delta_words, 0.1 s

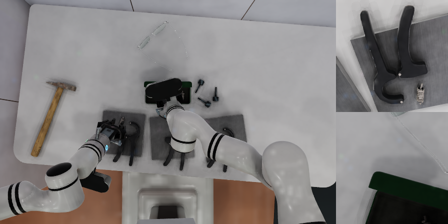R -1 849 108, -11 91 39, 96 0 27, 11. L -164 786 10, 13 91 38, -94 0 33, 22. Camera 868, 0 100 6, 100 0 0

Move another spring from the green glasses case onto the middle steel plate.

R right 1 tipaway 0 close 11 L right 0 tipaway 0 open 1
